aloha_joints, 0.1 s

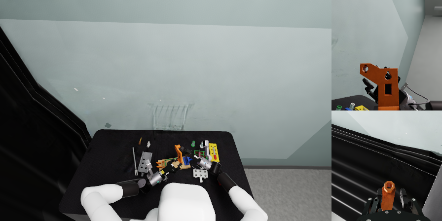R joints 37 34 -56 -67 113 31 53, 503 -37 250, 32 87 36, 35 24 -90, 34. L joints -49 44 100 -92 -81 -49 -12, 433 -16 202, 55 -79 26, -82 -46 33, 40. Camera -79 65 1197, 70 2 -71, 5 -100 3
[-0.856, 0.762, 1.737, -1.608, -1.408, -0.854, -0.216, 0.59, 0.645, 0.597, -0.978, -1.173, 1.965, 0.540, 0.923, 0.49]

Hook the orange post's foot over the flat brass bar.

[-0.856, 0.762, 1.737, -1.608, -1.408, -0.854, -0.216, 0.00, 0.655, 0.580, -0.975, -1.178, 1.971, 0.534, 0.902, 0.50]
